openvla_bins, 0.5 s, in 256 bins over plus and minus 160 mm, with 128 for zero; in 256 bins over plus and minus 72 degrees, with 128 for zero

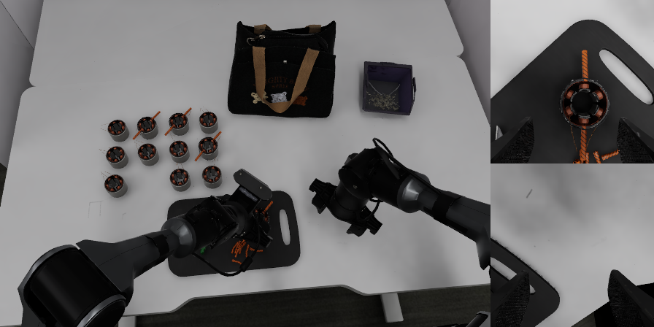R 185 108 835, -1 44 90, 77 57 -27, 62. L 8 117 866, 27 11 96, 78 55 -29, 63. Camera 897, -1 -44 -90

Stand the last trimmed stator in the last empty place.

128 128 128 128 128 128 159 131 127 130 126 127 129 160
